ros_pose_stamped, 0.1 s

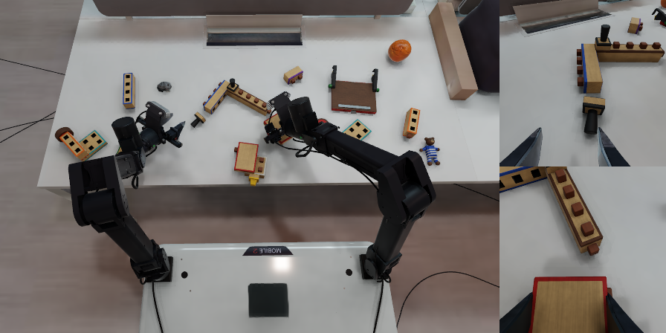R 439 -40 65, 58 40 -71, 56 -83 -1, 63. L 444 279 71, 75 -55 -37, -58 -82 4, 50. Camera -42 57 907, 36 -1 -93, -1 -100 1
right_pose: {position: {x: 0.4386, y: -0.0399, z: 0.0650}, orientation: {x: -0.885, y: -0.270, z: -0.362, w: 0.113}}
right_gripper: {position: 0.0631}
left_pose: {position: {x: 0.4441, y: 0.2794, z: 0.0710}, orientation: {x: 0.791, y: -0.239, z: 0.531, w: 0.186}}
left_gripper: {position: 0.0496}

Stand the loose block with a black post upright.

right_pose: {position: {x: 0.4387, y: -0.0399, z: 0.0652}, orientation: {x: -0.885, y: -0.269, z: -0.362, w: 0.114}}
right_gripper: {position: 0.0217}
left_pose: {position: {x: 0.4477, y: 0.2608, z: 0.0624}, orientation: {x: 0.768, y: -0.277, z: 0.540, w: 0.204}}
left_gripper: {position: 0.0508}
